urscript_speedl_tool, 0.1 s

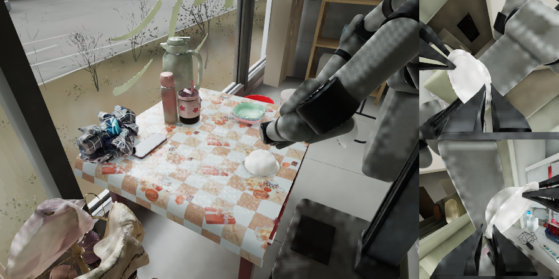R 452 471 774, 48 -12 -87, -81 31 -49, 17. L 388 437 690, 97 -24 4, -15 -73 -66, 8. Camera 673, 0 58 81, 100 0 0

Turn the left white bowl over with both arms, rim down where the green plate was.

speedl(in_tool([0.008, 0.009, -0.008, -0.03, -0.01, 0.00]), a=5) # right
rq_move(159) # right
speedl(in_tool([0.003, -0.002, -0.003, 0.01, -0.01, 0.03]), a=5) # left
rq_move(237) # left
